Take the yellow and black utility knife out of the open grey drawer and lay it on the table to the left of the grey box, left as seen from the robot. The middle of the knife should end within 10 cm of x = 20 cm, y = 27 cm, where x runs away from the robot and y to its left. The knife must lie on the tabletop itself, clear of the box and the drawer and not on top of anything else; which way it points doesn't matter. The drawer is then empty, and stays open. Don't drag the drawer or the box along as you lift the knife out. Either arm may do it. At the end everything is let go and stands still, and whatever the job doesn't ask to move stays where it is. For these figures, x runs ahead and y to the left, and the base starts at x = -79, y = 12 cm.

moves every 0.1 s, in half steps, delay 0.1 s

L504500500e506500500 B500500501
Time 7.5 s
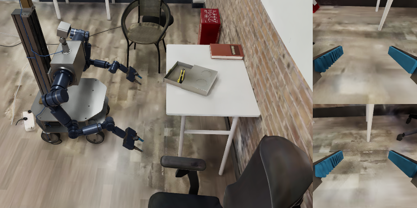C545 R478953590573569497494501400091e352910588 L467964799574568498498499400092e340913808 E500519

R500504504 L516496492502504502500e522500500
R498504504 L528490487502506506500e542498501
L540484483504508510500e562494503
L548478477506512512500e580490504
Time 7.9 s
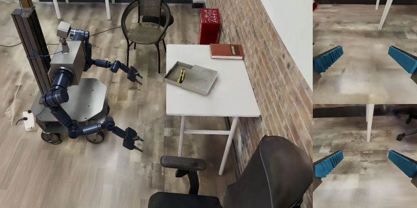C545 R478953590573569497494501400091e352910588 L471964798570571497496500400092e348912809 E500519

L554466475506516514500e594482506
L555454473508520518500e604472506
L557440471510524518500e616460506
L553424471510528520500e618448508
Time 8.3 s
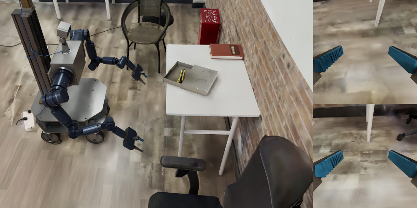C545 R478953590573569497495501400091e352910588 L480957794560579493483504401092e365908810 E500519

L542412473512530522500e618436508
L534394477512534520500e616422510
L520382484514536522500e610410510
L506370490516538522500e604396510
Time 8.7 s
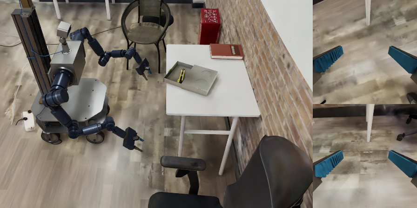C545 R478953590573569497495501400091e352910588 L486939788543589488459507409092e389894812 E500519

L492358498516540522500e592388510
L478354506516542522500e580382510
L468352513516540520500e564382509
L458352521516538518500e550382509
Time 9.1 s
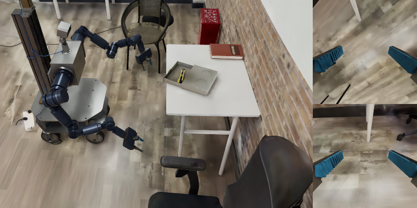C545 R478953590573569497494501400091e352910588 L483910788523597489433507427092e408871814 E500519

L450358525514536516500e538388509
L449364529512532516500e528392507
L447378529512530514500e518402506
L451394527510526512500e510418506
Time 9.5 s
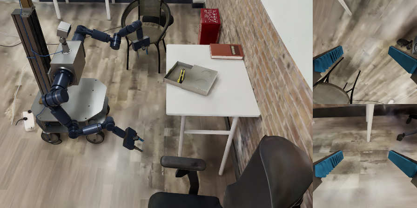C545 R478953590573569497494501400091e352910588 L471881794507600495415503447092e416848816 E500519

L456414525508520510500e506430504
L468438519506514506500e502452504
L482462510504508502500e500470502
L496484502e500486500
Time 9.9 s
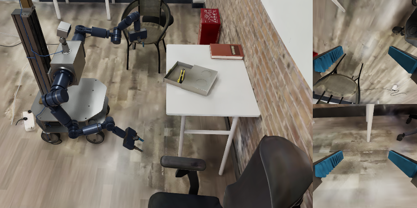C545 R478953590573569497494501400091e352910588 L463866798500600499409500459092e417835817 E500519

L500496500
hold
hold
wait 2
L502486500500500500460
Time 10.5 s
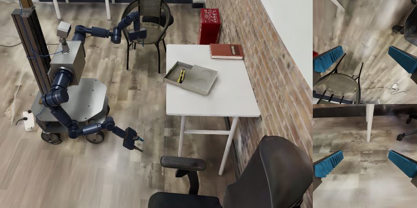C545 R478953590573569497494501400091e352910588 L463865799500600500408500460092e417834817 E500519

L500474500500500500460
L500472500500500500471
L500468500500500500489
L500468500502502500495
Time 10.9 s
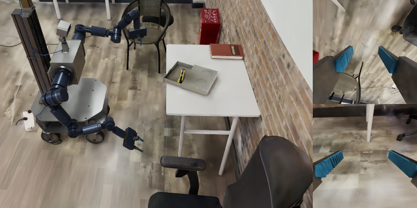C545 R478953590573569497495501400091e352907588 L463860799500600500408500460050e418831815 E500519

L500468500
R500506500 L500468500
R500508500 L502476500
R500508500 L502476500
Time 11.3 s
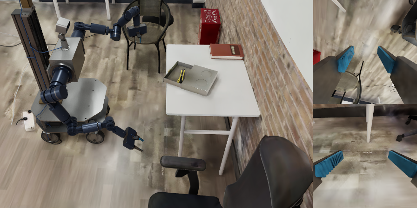C545 R478952590573569497495501400091e352902589 L463854799500600501408500460048e418825815 E500519

R500512500 L500472500
R500510500 L500468500
R498510500 L500468500
R498508502 L500470500
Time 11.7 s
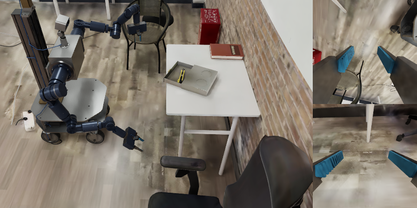C545 R478952590573569497495501400091e352896589 L463849799500600501408500460047e418820814 E500519

R500510500 L500470500
R500510500 L500468500
R498510502 L500476500
R500510502 L500476500
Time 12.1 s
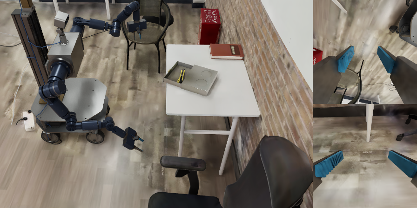C545 R478952590572569497495501400091e352891590 L463843799500600501408500460047e418814814 E500519

R500512500 L500472500
R500508502 L500468500
R498508500 L500468500
R498508500 L500468500
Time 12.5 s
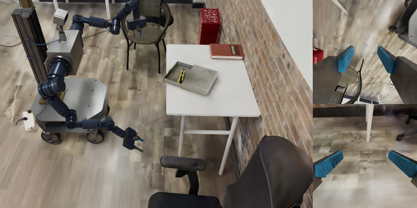C545 R478952589572569496494501400091e353886591 L463838799500600501408500460047e418809814 E500519

R500510502 L500470500
R500512502 L500470500
R498510502 L500476500
R498510502 L500476500
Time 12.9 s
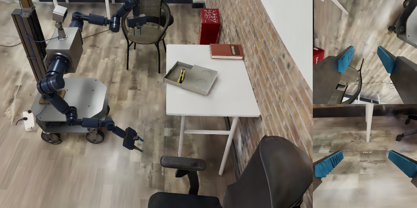C545 R478952589573569496494501400091e354880593 L463832799500600501408500460047e418803814 E500519

R500514502 L500472500
R500510502 L500468500
R498508504 L500468500
R498510504 L500470500
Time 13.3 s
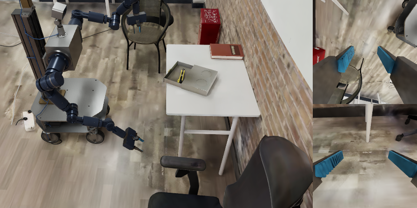C545 R478952589573569496494500400091e356874594 L463827799500600501408500460047e418798814 E500519

R498512506 L500470500
R498512506 L500470500
R498512508 L500476500
R496512510 L500488500
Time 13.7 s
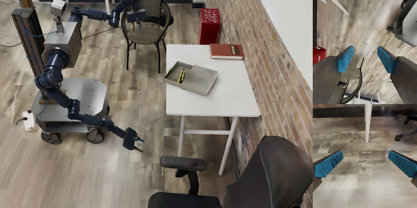C545 R478952588573568495494500400091e359868597 L463821799500600501408500460047e418793814 E500519

R496514510
R498514506
R498510506
R500506504
